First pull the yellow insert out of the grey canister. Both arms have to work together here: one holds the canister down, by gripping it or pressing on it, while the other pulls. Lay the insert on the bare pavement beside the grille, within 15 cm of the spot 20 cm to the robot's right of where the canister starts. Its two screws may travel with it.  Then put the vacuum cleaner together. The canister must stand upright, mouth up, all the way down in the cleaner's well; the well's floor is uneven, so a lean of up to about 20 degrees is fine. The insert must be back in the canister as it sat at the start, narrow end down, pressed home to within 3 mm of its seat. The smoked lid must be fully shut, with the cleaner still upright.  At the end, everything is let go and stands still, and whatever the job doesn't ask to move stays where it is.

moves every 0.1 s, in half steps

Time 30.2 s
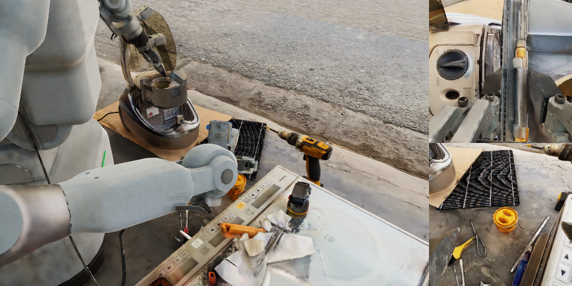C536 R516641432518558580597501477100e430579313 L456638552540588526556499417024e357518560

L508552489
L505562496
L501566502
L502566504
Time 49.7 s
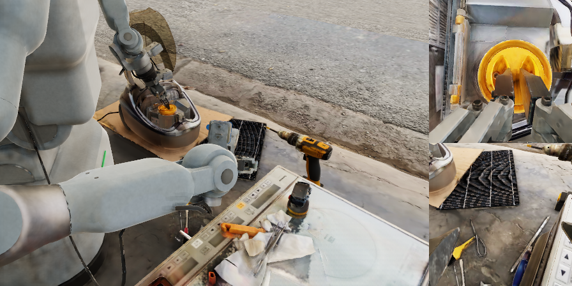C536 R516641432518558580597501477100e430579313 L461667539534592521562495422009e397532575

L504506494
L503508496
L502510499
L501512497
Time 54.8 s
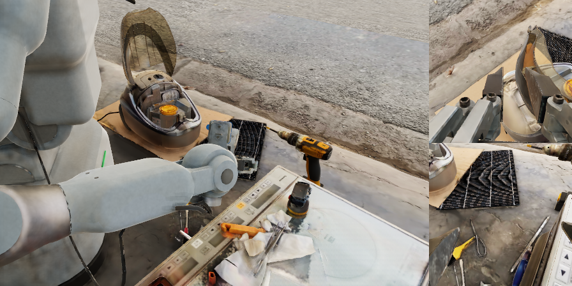C536 R516641432518558580597501477100e430579313 L427584593573566514519499402022e330494514

L495572504
L498572501
L510558484
L520544472
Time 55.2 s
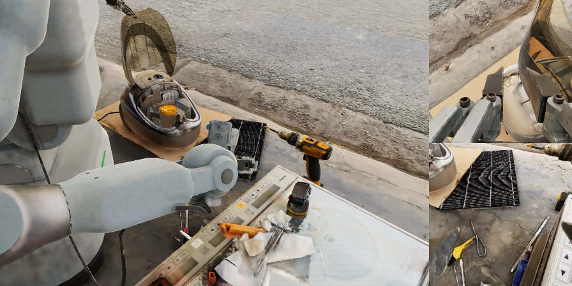C536 R516641432518558580597501477100e430579313 L427596592573566514520499402022e329499518

L533520455
L541504442e505482491
L542496437e505476487
L545496429
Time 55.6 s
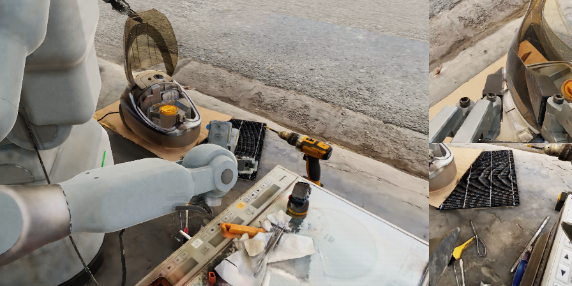C536 R516641432518558580597501477100e430579313 L435597583574566515520500402022e329497517

L546496431
L546496431498504501500
L544500431497510504500
L544504431496514506500
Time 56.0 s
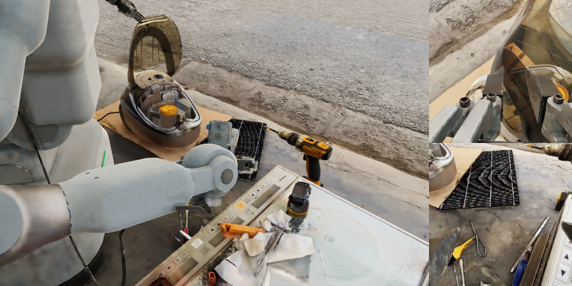C536 R516641432518558580597501477100e430579313 L442597572573567513518499402022e329495515

L544512436497514508500
L545516433499516507500e524482535
L543520434500516509500e527484542
L540524436498516510500
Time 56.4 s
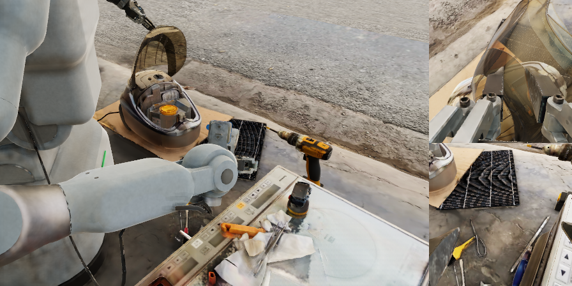C536 R516641432518558580597501477100e430579313 L452600559570572505507500400022e334493523

L539528439498516510500
L538532441498516510500
L538536441497518508500
L537538444499516507500
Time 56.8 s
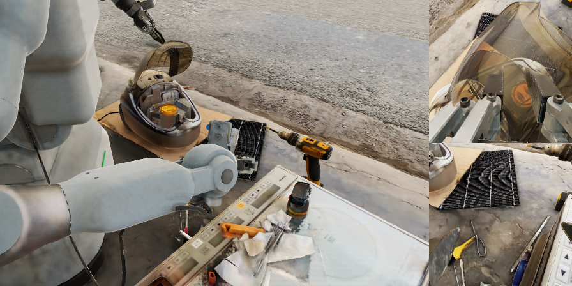C536 R516641432518558580597501477100e430579313 L459607548565576497496499400022e340495535

L533544448500516509500
L530548447498516510500e552516570
L528550453500512509500e557518570
L525554456500510509500
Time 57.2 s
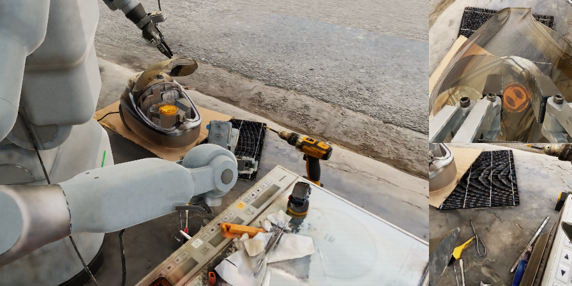C536 R516641432518558580597501477100e430579313 L466616539560580492487500401022e349500548

L522558458498508510500
L519560462499504512500
L517564467501500511500
L518564469500500509500
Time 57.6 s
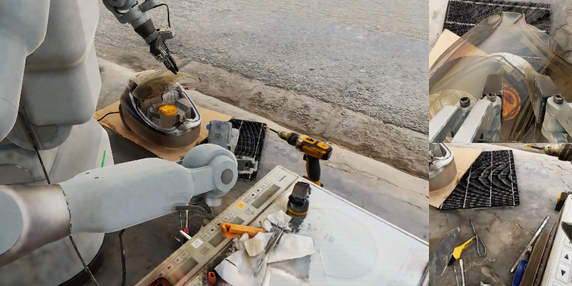C536 R516641432518558580597501477100e430579313 L471629532554584491485499401022e361508561

L511568472501502511500
L512568479501502511500
L505542487499500507500
L501538493500500504500
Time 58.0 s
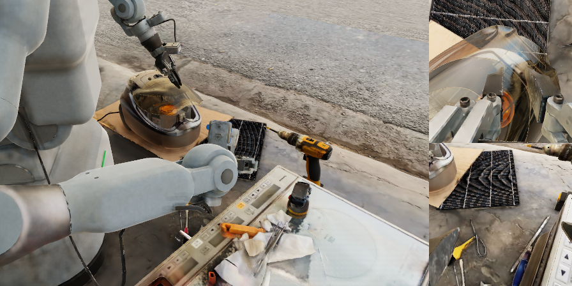C536 R516641432518558580597501477100e430579313 L473639528550586492485499401022e373516568

L501546493501500506500
L499548489499500507500
L498528496
L497524499500500504500
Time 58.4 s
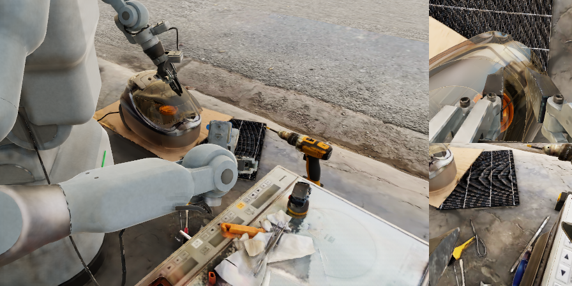C536 R516641432518558580597501477100e430579313 L474646527547588492485499401022e379520571

L499526498
L498526496
L495522498500500504500
L496520497
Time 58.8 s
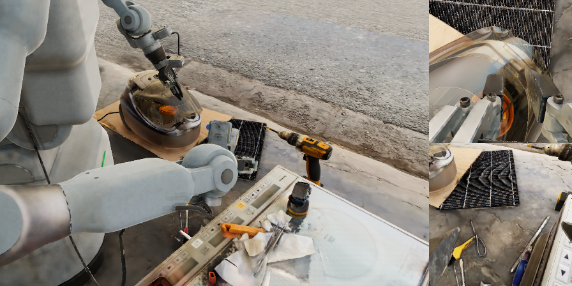C536 R516641432518558580597501477100e430579313 L474650527546589492485499401022e382523572

L499518498
L497518499
L496518500
L497512499
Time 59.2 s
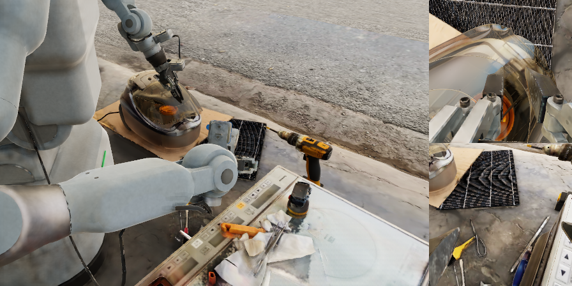C536 R516641432518558580597501477100e430579313 L474652526545589492485499401022e385524573

L497506499
L497504499
L496504497
L496504497
L496504497
L499502498
L498502496
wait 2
L497492499
L497484499
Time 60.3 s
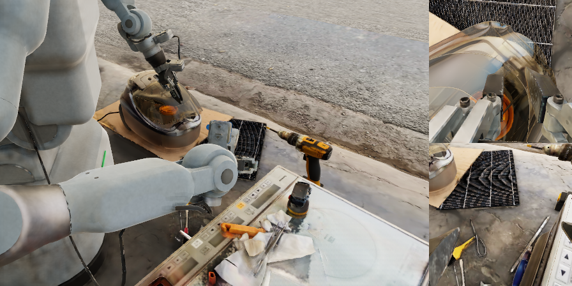C536 R516641432518558580597501477100e430579313 L473653526545589492485499401022e384524573

L509458500501500502515
L520436499500500500515
L536414496500500496540
L538408495499500498535
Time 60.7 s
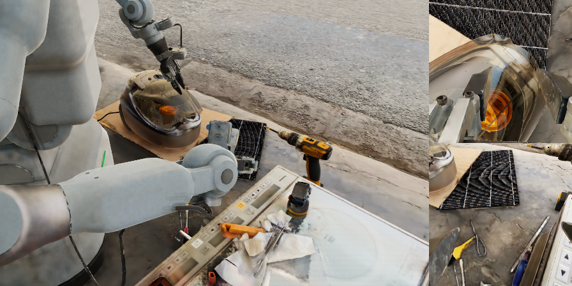C536 R516641432518558580597501477100e430579313 L476640526543590492485498401053e378521571

L544404494501502497540
L547404497500500496540
L530440498500500496529e494490496
L517476503503500496515e502488499
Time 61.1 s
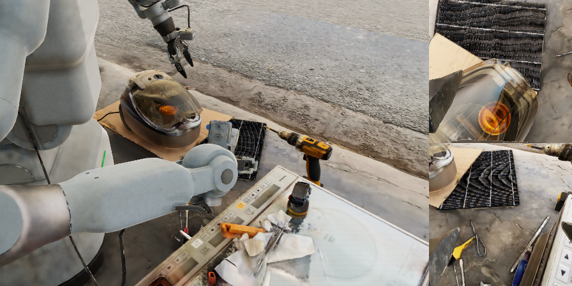C536 R516641432518558580597501477100e430579313 L483626526545589492485499401100e374520569

hold
hold
hold
hold
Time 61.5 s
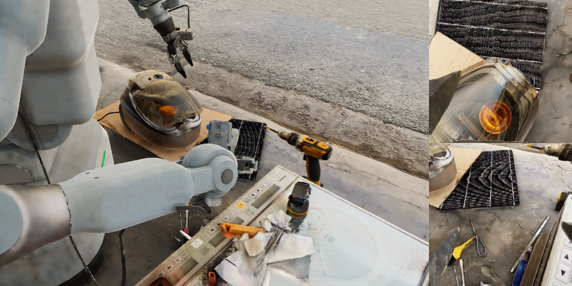C536 R516641432518558580597501477100e430579313 L483626526544589493485499401101e375519569

hold
hold
hold
hold
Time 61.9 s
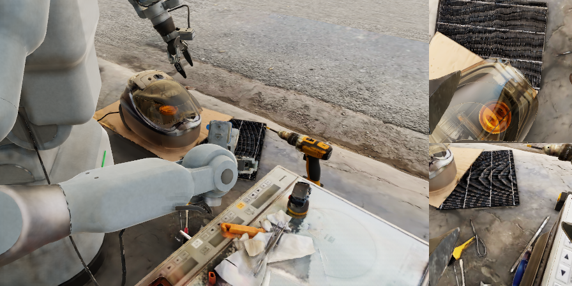C536 R516641432518558580597501477100e430579313 L483626526544589493485499401101e375519569

hold
hold
hold
hold
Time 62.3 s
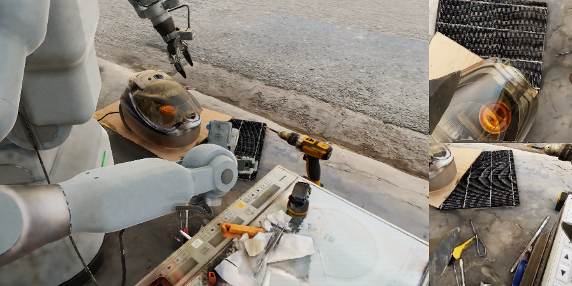C536 R516641432518558580597501477100e430579313 L483626526544589493485499401101e375519569

hold
hold
hold
hold
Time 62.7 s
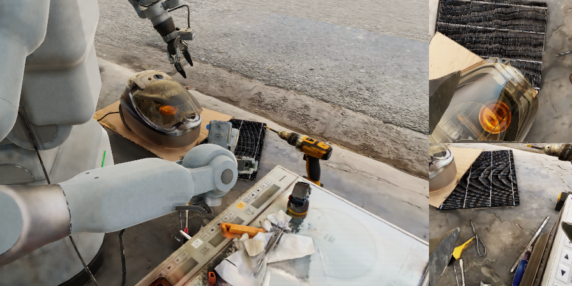C536 R516641432518558580597501477100e430579313 L483626526544589493485499401101e375519569

done
